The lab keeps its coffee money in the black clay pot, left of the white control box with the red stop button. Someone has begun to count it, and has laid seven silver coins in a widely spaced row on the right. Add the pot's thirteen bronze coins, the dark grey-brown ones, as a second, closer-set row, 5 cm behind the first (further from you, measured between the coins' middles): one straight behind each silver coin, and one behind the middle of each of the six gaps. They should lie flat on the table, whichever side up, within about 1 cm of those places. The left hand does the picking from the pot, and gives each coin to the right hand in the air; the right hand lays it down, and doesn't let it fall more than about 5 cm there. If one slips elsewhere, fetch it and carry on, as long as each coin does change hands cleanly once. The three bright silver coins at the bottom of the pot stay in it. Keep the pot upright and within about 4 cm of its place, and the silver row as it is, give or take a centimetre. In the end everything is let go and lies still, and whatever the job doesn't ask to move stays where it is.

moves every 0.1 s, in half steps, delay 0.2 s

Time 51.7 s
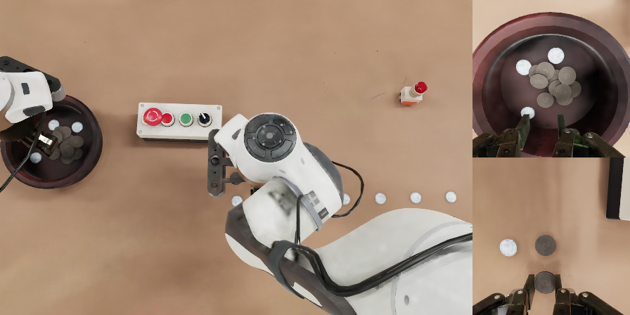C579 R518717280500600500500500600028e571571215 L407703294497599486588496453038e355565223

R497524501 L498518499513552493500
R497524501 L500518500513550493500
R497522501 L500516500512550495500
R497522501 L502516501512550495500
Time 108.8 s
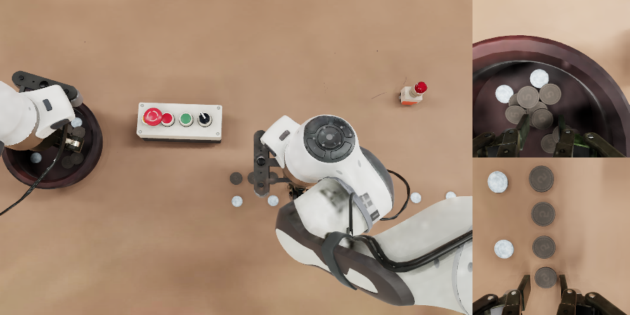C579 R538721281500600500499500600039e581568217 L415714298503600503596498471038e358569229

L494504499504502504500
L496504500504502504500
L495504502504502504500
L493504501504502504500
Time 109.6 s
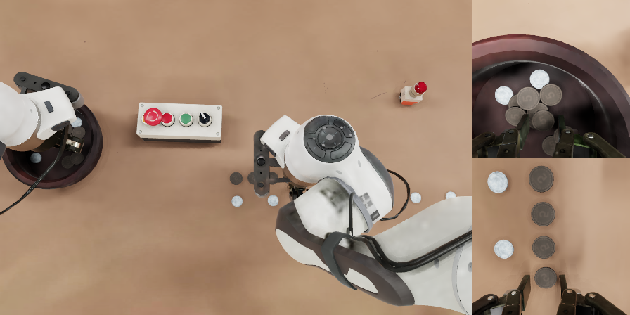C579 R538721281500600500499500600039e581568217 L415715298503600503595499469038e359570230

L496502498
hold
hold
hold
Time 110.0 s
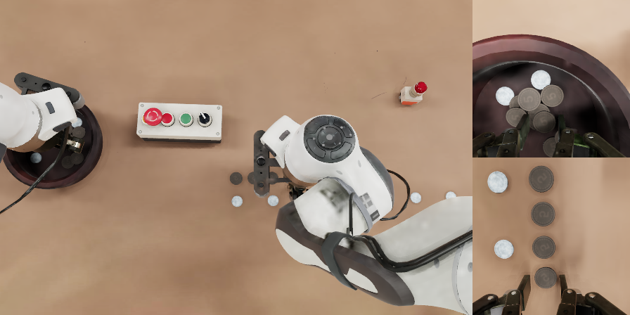C579 R538721281500600500499500600039e581568217 L415716299501600505595500469038e359570230

hold
hold
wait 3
L498498499500500500462
L498498499500500500462
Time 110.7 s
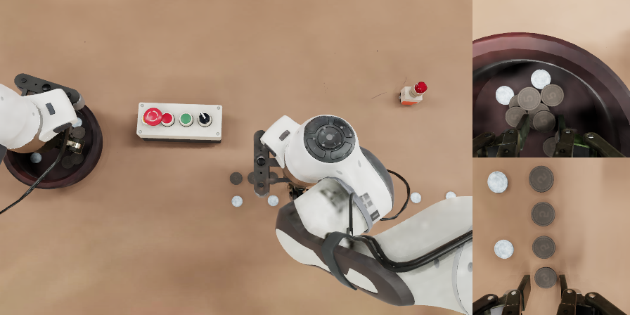C579 R538721281500600500499500600039e581568217 L415716298501600505595500470038e359570230

L500498500500500500462
L502500496500500500473
L502500496500500500473
L502500496500500500473
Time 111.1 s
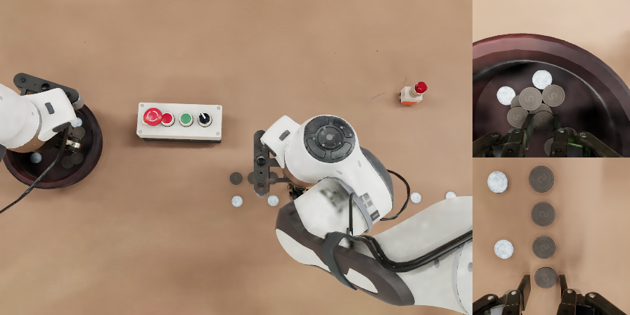C579 R538721281500600500499500600039e581568217 L414716299501600505595500470027e359570230

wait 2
R500494500500500500511 L501496498
R500488500500500500511 L501490498
R500466500500500500510 L499466497500494500490
R501446498 L499442497498488499490
R502420496 L496424496496478500490
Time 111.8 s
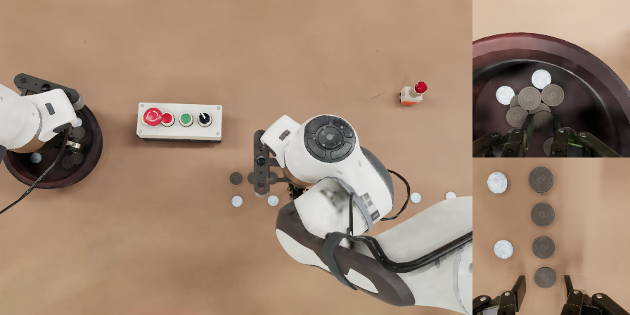C579 R538720281500600500499500600050e582567216 L415716299501600505595500470027e359569229

R504400493 L494412490493468501490
R502396492497500514500 L494410490491462500490
R498400490497500532500 L494412490489460499490
R498410490496498543500 L510410489488470483490
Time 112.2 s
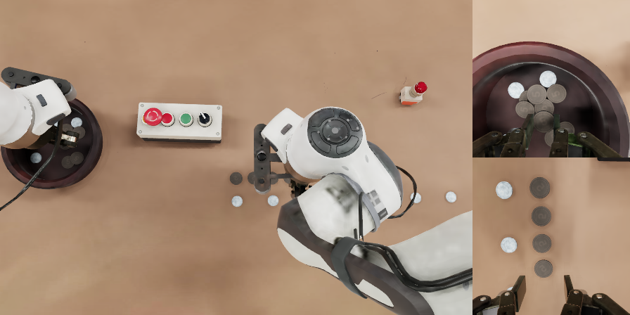C579 R537708282499600501500499600050e586564209 L414706299500600506598501482027e357566224

R500416491496496547500 L523404489488482465490
R494420495498496548500 L539402488490492453490
R485420495499496551500 L538404486493500447490
R475420496499496551500 L547410483497502445490
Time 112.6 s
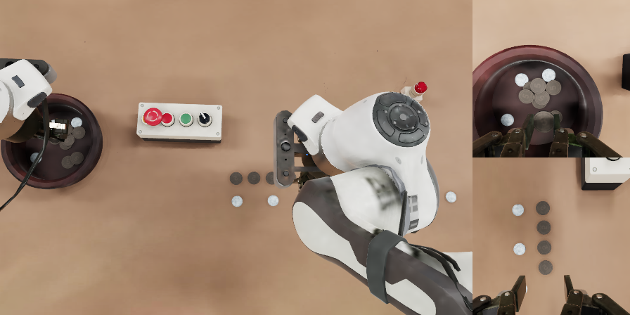C579 R537696282476597501501500600050e592559199 L417693299512599502599488496027e354562216

R471420499498496553500 L556414481499502444490
R467422504498496553500 L571420480501502445490
R463422506499496555500 L580424480501502445490
R458426508500496554500 L586432480501502445490
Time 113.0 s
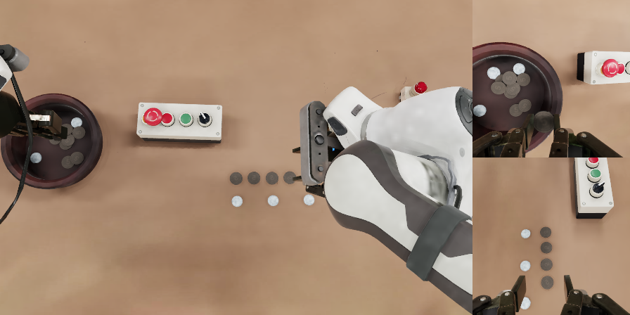C579 R535687282455589500501500600050e596558193 L423683296536593500593464498027e351559208

R454428511500496554500 L589436482501502445490
R461442512502496541500 L570450486501504458490
R457442514502496541500 L575450484501504458490
R451440518503496544500 L585446482500504455490
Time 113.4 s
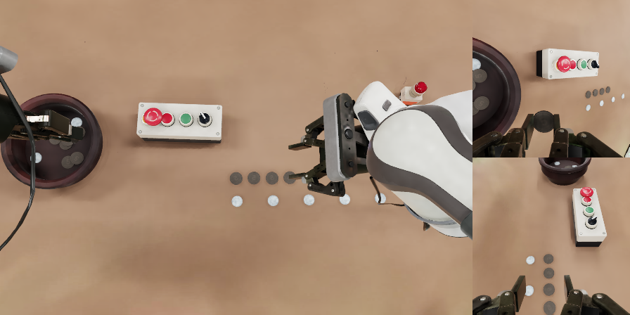C579 R530677282434575499500501600050e599557191 L436674293560580501580440499027e350558204

R453444519503496539500 L581450485501504458490
R452444525504498542500 L589448487502504456490
R447444529504498547500 L598448489502504452490
R452452529504498542500 L589454493502504456490
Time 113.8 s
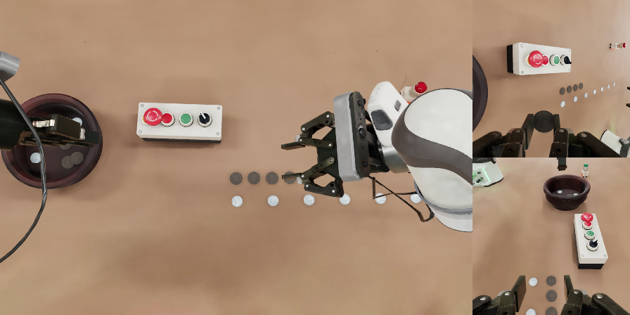C579 R526672281423564498499502600050e600557191 L443670291571570501570429500027e351558204

R448460532504500542500 L596458497503502454490
R442464536503500544500 L605458501502502452490
R446474536503500539500 L597462506503502454490
R443476538503498539500 L605462510504500453490
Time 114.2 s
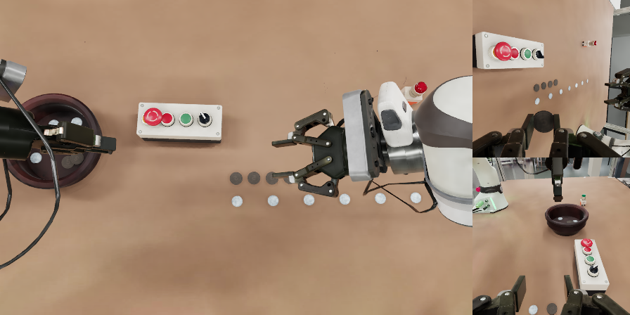C579 R519665281411546499499501600050e600557192 L455665286584554500554416500027e352558205

R436476542503500544500 L611462515504500448490
R443478543504500538500 L597464517503500454490
R436484544504500542500 L602466520505498451490
R428484545504500545500 L608462525505496446490
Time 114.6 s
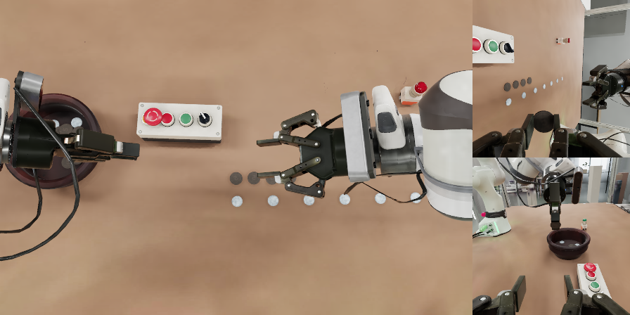C579 R512661280405530498498502600050e598558198 L466663283593537499537407501027e354560211

R438488543504502538500 L592464526505496453490
R429496543504502531500 L589468529505496455490
R424498540504502527500 L583468535504494457490
R418494535505500525500 L580464536505494455490
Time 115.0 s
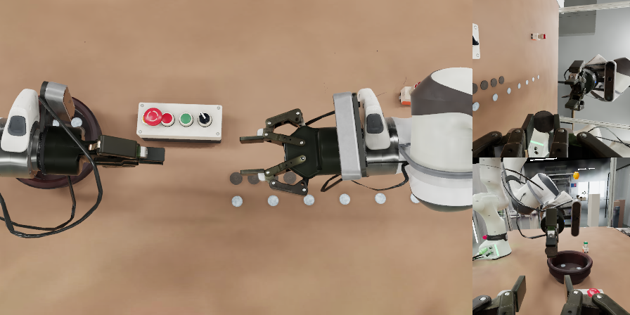C579 R505659281401513498498502600050e595560205 L477662281598520498520402501027e357564219

R430496532505500521500 L567468536505492462490
R436500533504502513500 L550472539505492473490
R444502532504502509500 L534472539505492480490
R446502531505502507500 L526468538506492483490
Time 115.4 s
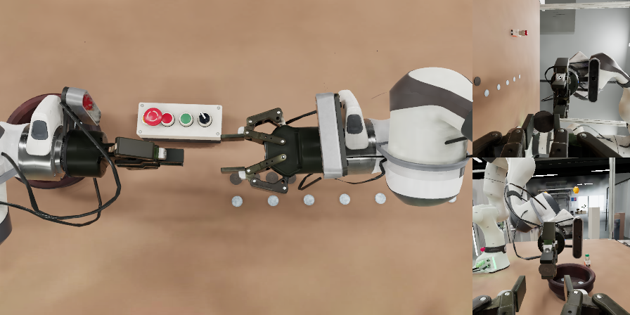C579 R498658282400505497498502600050e592562210 L484661281600507497507400503027e359567225

R449502530505502507500 L522466536507492486490
R458504530506504505500 L521468535507492486490
R460506531506504505500 L519468534507492486490
R460508531505504503500 L517476529506492487490
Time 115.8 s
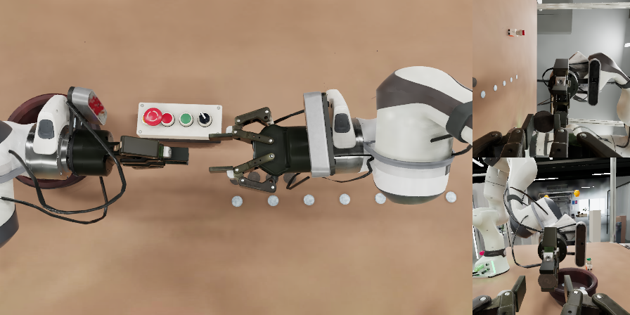C579 R493657282400503497497502600050e591563212 L485660282600505498505400502027e360569227

R458510530505504503500 L512486521504494493490
R455510531505504503500 L505496512
R460510531505504503500 L499500506
R466510532505504503500 L496500503
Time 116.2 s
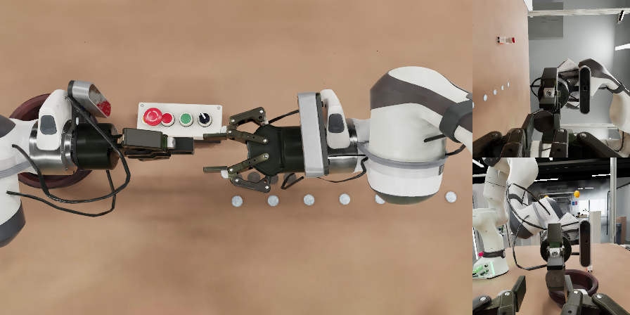C579 R491657282400503497497502600050e590563212 L488657285600500501500400500027e361569228

R472510533505504503500 L496498500
R475510532505504503500 L496498498
R476510530505504503500 L497498496
R478510527 L497498496
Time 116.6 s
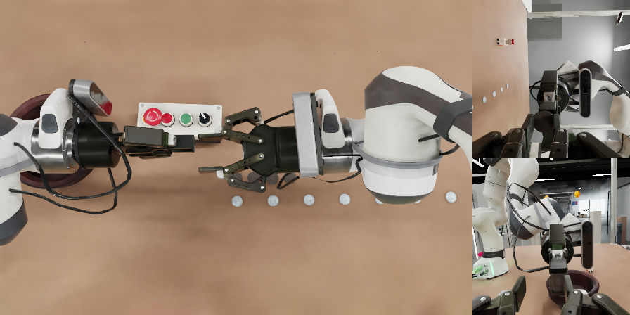C579 R490657283400503497497502600050e589564213 L488657286600500501500400500027e361570229

R484510519 L497500496
R492506512 L497500496
R502502505 L497500496
R506496501 L497500496
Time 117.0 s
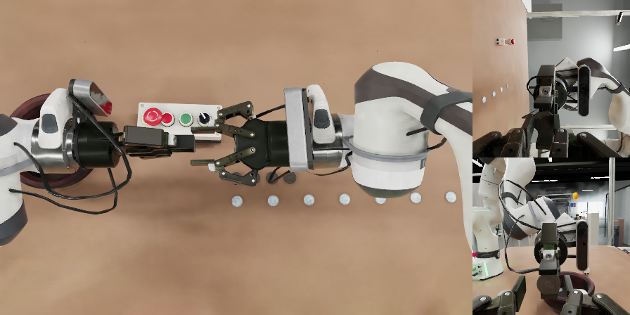C579 R487659285400502498498500600050e587565215 L488657286600500501500400500027e361570229

R508492497 L497500496
R504490496 L497500496
R504490493 L497500496
R502490492 L497500496
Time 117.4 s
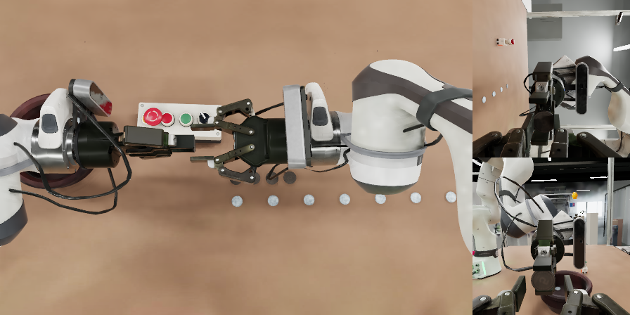C579 R487660287400503499499500600050e587566217 L488657286600500501500400500027e361570229

R502490492 L496500498
R504490493
R504492493
R505494494
R505498494
R505500494
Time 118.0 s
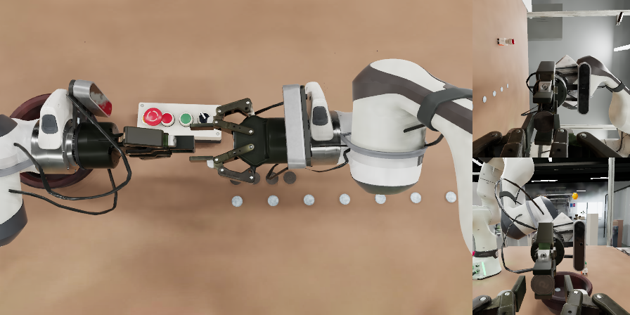C579 R486659287400502498498499600050e587566216 L488658286600500501500400500027e361570229

R504502496
R504500497
hold
hold
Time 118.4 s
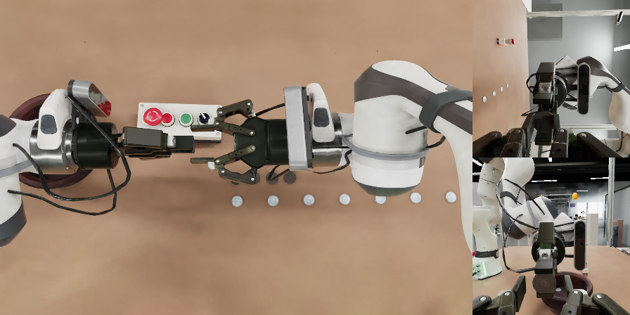C579 R487658286400502499499499600050e587565216 L487657286600500501500400500027e360570229

hold
hold
R499500502500500500460
R499500502500500500460
R499500502500500500460
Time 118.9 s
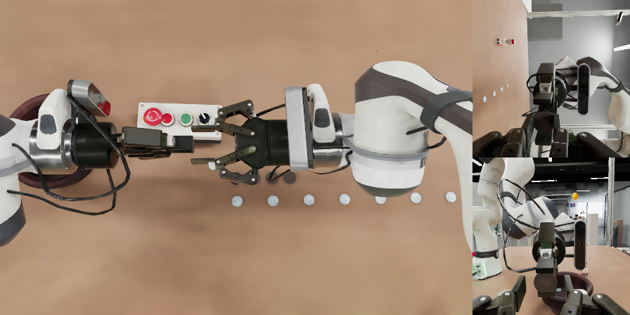C579 R487658286400502499499499600049e587565215 L487657286600500501500400500027e360569229

R499500502500500500467
R497500501500500500472
R497500501500500500472
R497500501500500500472
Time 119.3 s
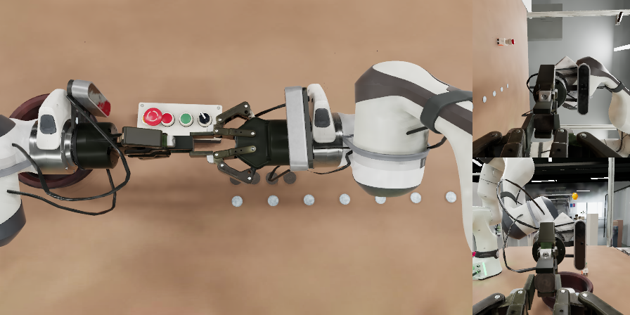C579 R487658286400502499499499600028e587565215 L487657286600500501500400500027e360569229

hold
L500500500500500500514
R499500502 L500500500500500500511
R529502501499500493490 L470502501498502508511
R558506500499500484490 L441504502496502516506
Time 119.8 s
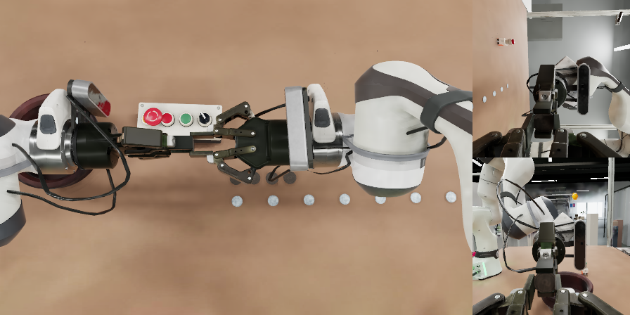C579 R487658286400502499499499600028e587565215 L487657286600500501500400500029e360569228

R570506499499500479490 L430504501497504519500
R587510497501500467490 L412504496497506532500
R594514491501500458490 L405506493496508543500
R571510488500500464490 L427504490497508537500
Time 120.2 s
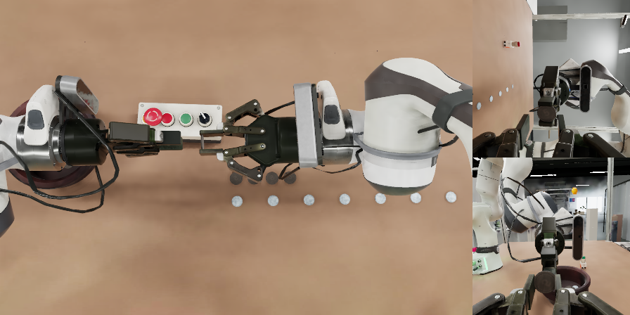C579 R494659287400509499499500600028e590564212 L480658288600506502506400502038e358567225

R572512485502500461490 L424504491496508538500
R578522483502498456490 L418514490496508543500
R565524486501498462490 L432518493497508537500
R571526488502500461490 L424518500496506538500
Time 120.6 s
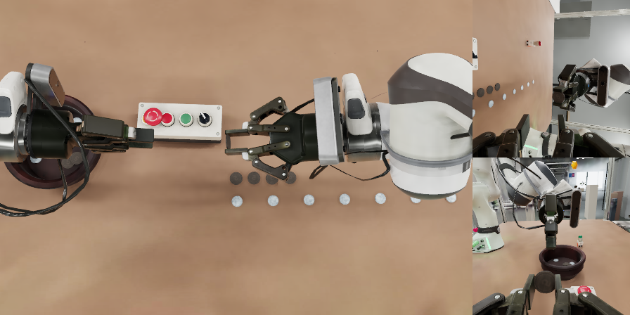C579 R503661287403526499499500600028e594560205 L470658288597522499523403503038e354562217

R575534488501500458490 L417522501496508543500
R564532489500498464490 L432520502497506537500
R568534489501498462490 L426520505498506539500
R572540489502498456490 L419526504496506543500
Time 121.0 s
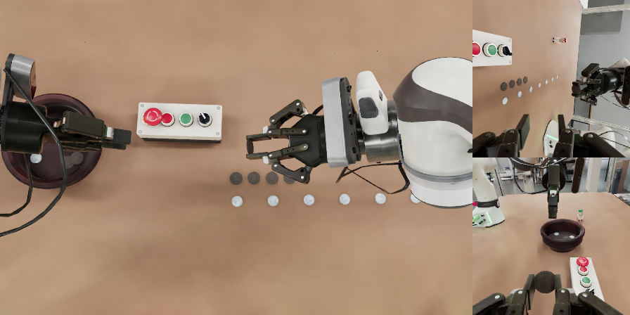C579 R513665285411546499499500600028e597558198 L458661289590542495543410505038e352560210

R561536490501500462490 L434524503497506537500
R561538490502500461490 L428526509498506539500
R564546488502498456490 L419532509497506546500
R553538488503498463490 L436526508497506537500
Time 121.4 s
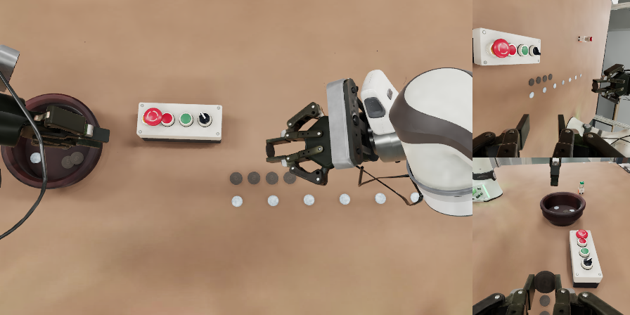C579 R522670285421562499500501600028e598557194 L448664290582557492558419506038e350558207

R553544488502498461490 L433526513498504539500
R560554488502498456490 L427532517498506544500
R547544490503498463490 L443526516498506535500
R547550490502498461490 L443528520499506538500
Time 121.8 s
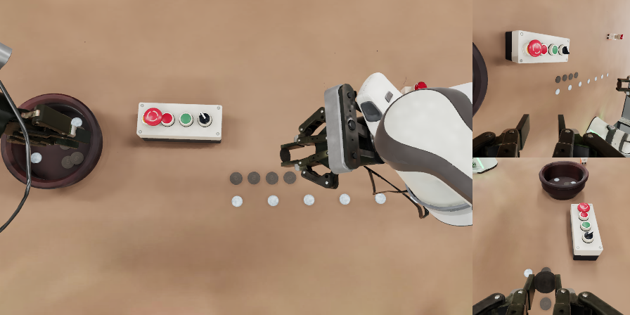C579 R529676284433574499499501600028e599557192 L438668290570571489571430506038e349558205

R554558491502498456490 L437534522497508541500
R558574491504498448490 L429544525495508549500
R557584493503498445490 L430550528495508551500
R550596494502498443490 L436560529492508552500
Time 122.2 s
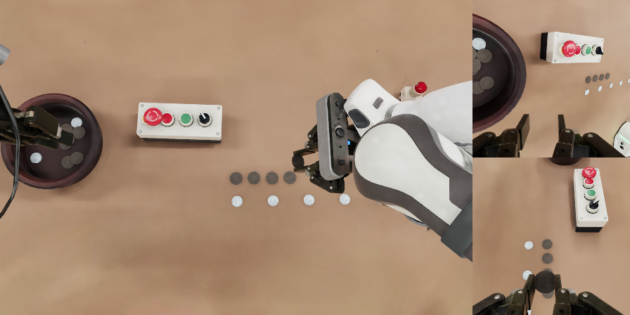C579 R536683282450586499500501600028e598557192 L428673290554583487584446506038e349558206

R544604497501498445490 L443568529491510554500
R536614505500498446490 L452574529489510553500
R528614507501496449490 L463574529490510551500
R517594511499496462490 L480560526492508538500
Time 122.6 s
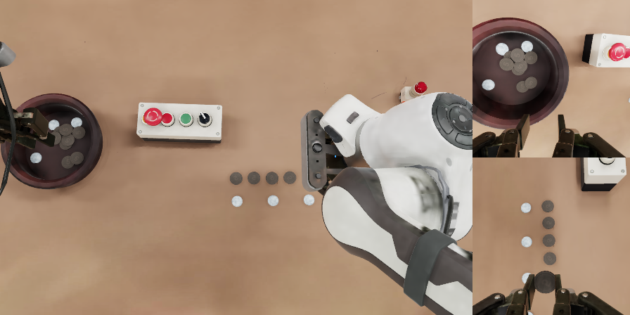C579 R544694280477597500501500600028e595558195 L416681292529594484596471505038e350559209

R504576513498496477490 L488558523494508530500
R494558517498496486490 L491554522495506524500
R493548519500496491490 L487552521496506521500
R492542516499496493490 L489546521497506519500
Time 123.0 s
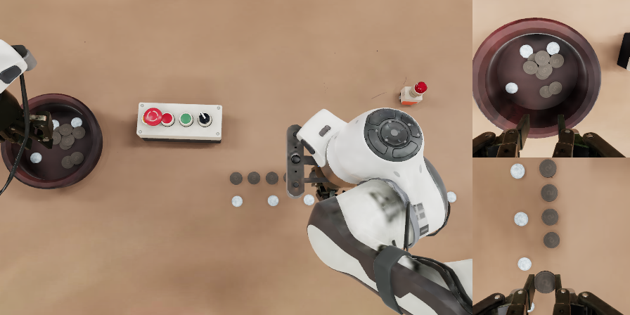C579 R548707279496600500501500600028e591560204 L411691293510597479599490503038e352563218

R492538516501496494490 L492540521498506517500
R491532513501494494490 L496530521500506513500
R491532513500494496490 L502520519499506511500
R491534513500494496490 L502512519500506509500
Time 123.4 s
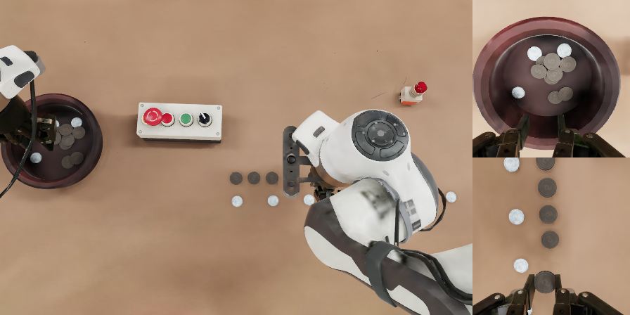C579 R549710279498600500501500600028e590562207 L409696293505597478600495503038e354564222

R493536514 L502508519501504507500
R493534514 L502508519501504507500
R493534514 L503508517501504507500
R493534514 L504508513499504506500
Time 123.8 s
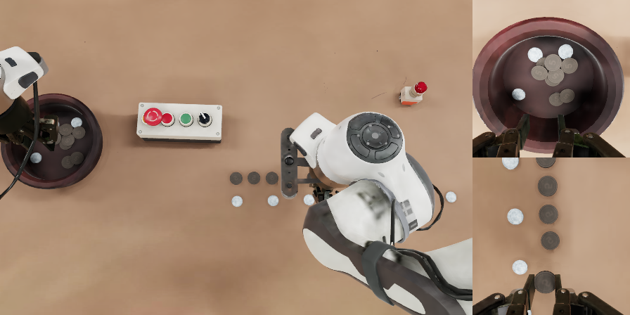C579 R548712279499600500501500600028e589562208 L409697294504597478600497503038e354565223

R493530514 L506508510
R493526514 L504506506
R495522515 L501502503
R495520515
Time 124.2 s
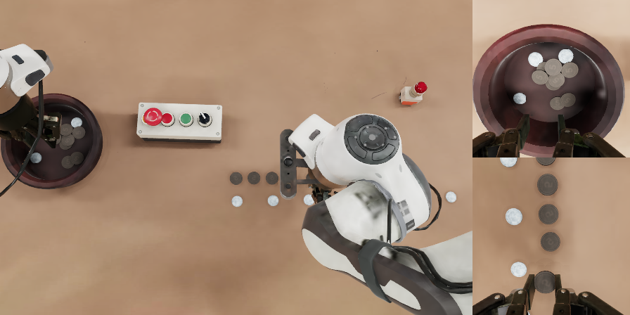C579 R548714279499600500501500600028e588563210 L410698295501597478600500501038e355566225

R494518513 L496496498
R496514509 L497494496
R497508505 L497496496
L497496496
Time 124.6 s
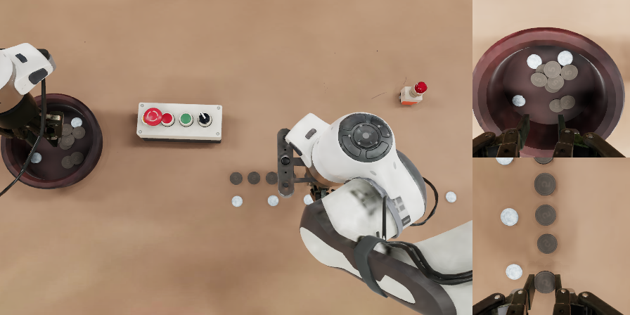C579 R548716280500600500499500600028e587564213 L410698296500597477600500501038e356567226

L497496496
R501494498 L497496496
R502494496 L497496496
R502494496 L497496496
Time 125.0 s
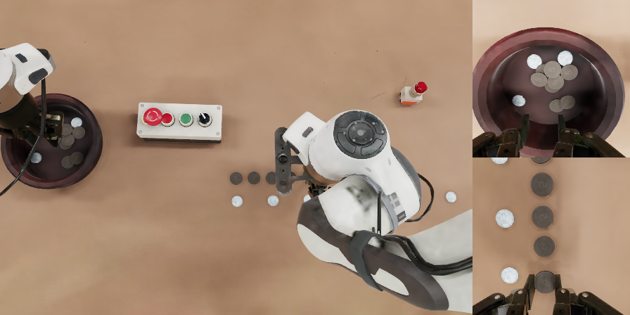C579 R547717281500600500499500600028e587565214 L410698296500597477600500501038e356567226

R502494496 L497496496
R502494496 L497498496
R502494496 L497500496
R502494496 L497502496
R502494496 L497502496
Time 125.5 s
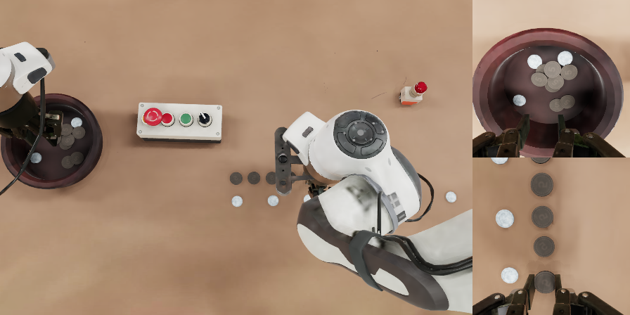C579 R547717281500600500499500600028e587565214 L410697296500597477600500501038e356567226

R502494496
R502494496
R503496495
R503498495
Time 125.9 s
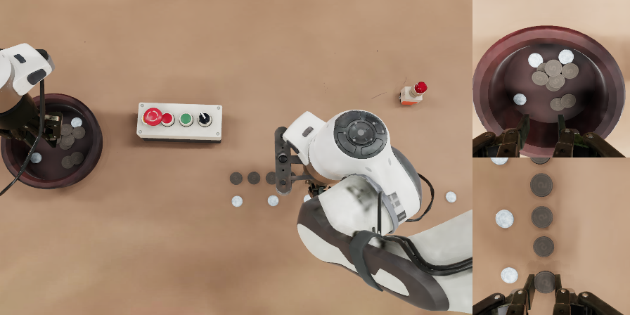C579 R547717281500600500499500600028e587565214 L410698295500597477600500501038e355567226

R504500493
R504500493
R503500495
hold
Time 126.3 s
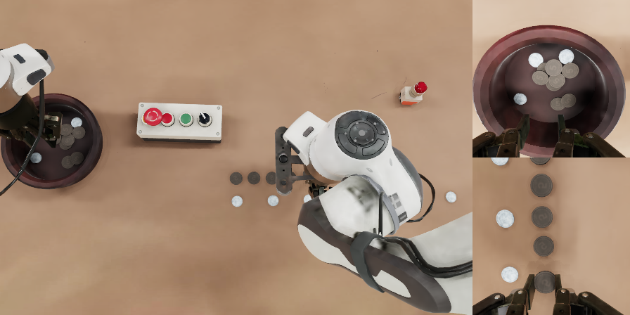C579 R547716281500600500499500600028e587565213 L410698295500597477600500501038e355567226

hold
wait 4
R499506502 L513506497504486502500
R497512501 L523512494506470505500
R498516499 L530518488507456508500
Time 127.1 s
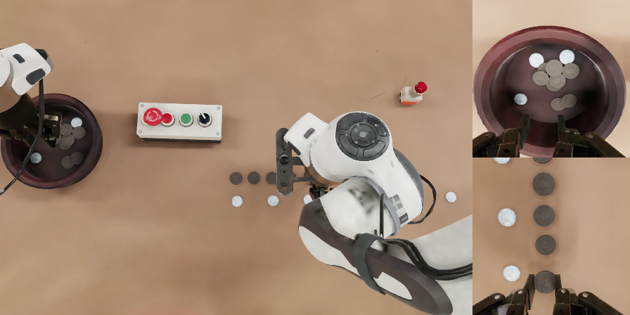C579 R548716281500600500499500600028e587564213 L409698296500597477600500502038e355567226

R497520501 L535520484508450511500
R497522501 L535522484508448511500
R496524504 L531522487508448511500
R495524506 L524524492508448511500
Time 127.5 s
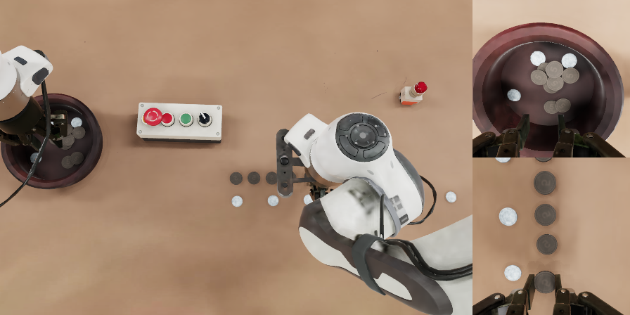C579 R548717280501600500499500600028e587564213 L413700294501598481597503522038e356567225

R494526508 L518526496510448512500
R494528508 L513528500509446513500
R494528508 L512528499509446513500
R494530508 L511530501509448513500
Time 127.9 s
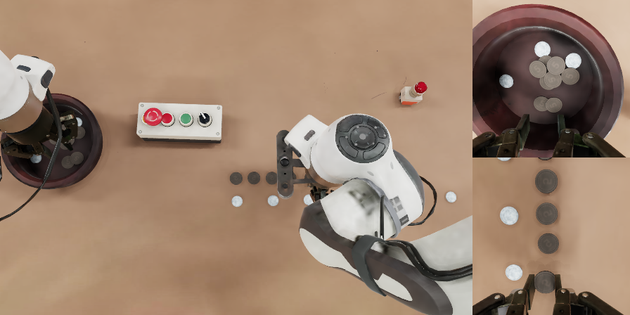C579 R548717280501600500499500600028e587565213 L416702292501599485586506551038e358567224

R494530508 L511532501509448513500
R493528510 L510534503509448513500
R493528510 L509536504509448513500
R493526510 L507544504508458511500
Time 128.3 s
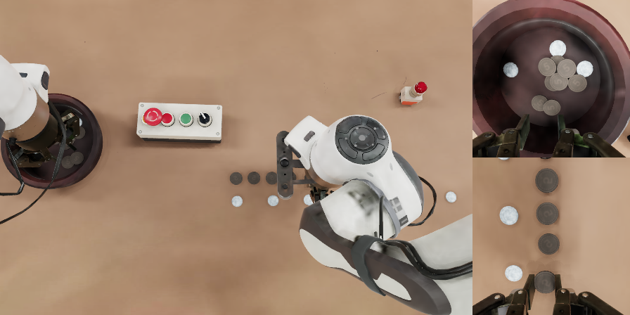C579 R548718279501600500499500600028e587565214 L417705291499599489568508573038e360567224

R493524510 L504548504505468507500
R493524510 L503550504504478506500
R493524510 L502546505504484506500
R496522509 L502540505502490505500
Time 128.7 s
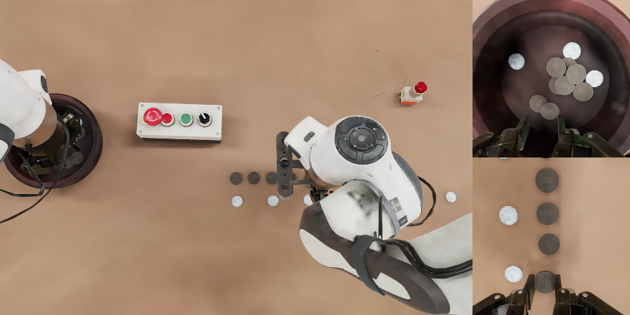C579 R548718280501600500499500600028e586565215 L418709291498600492553508584038e362568225

R496516509 L504534506503494504500
R497508510 L504528506
R497500510 L504526506
R498496508 L504522506
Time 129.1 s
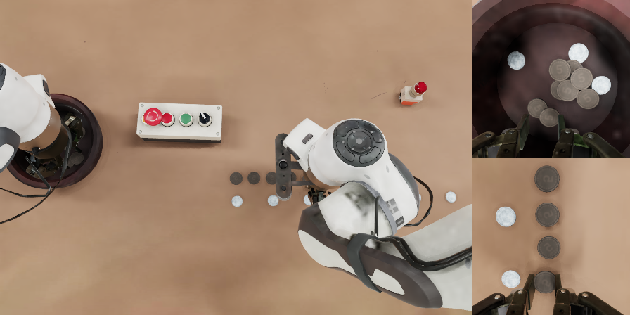C579 R548721279500600500499500600028e586566216 L418712290497600492550508586038e363569226

R500494504 L504520504
R502496501 L504520504
R504498497 L504520506
R504498496 L502520505
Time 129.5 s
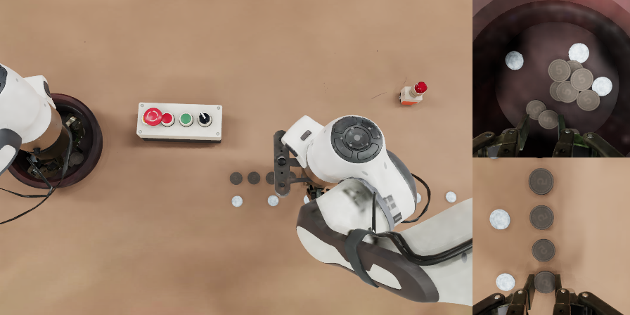C579 R547721281500600500499500600028e585567217 L418714290498600492550508586038e364570227

R503498495 L502520505
R503498495 L502520505
R503498495 L502520505
R502498496 L502518505
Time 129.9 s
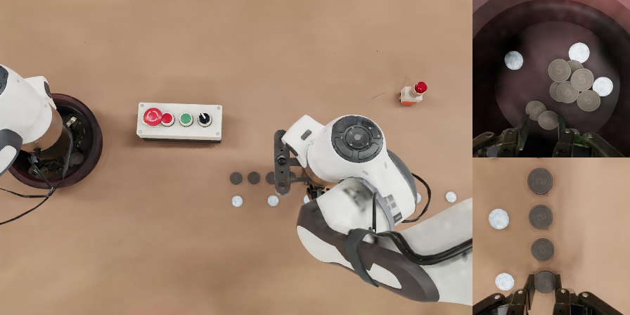C579 R547721281500600500499500600028e585567217 L418714290498600492550508586038e364570227

R502498496 L504518506
L504518506
L504520506
L504518504
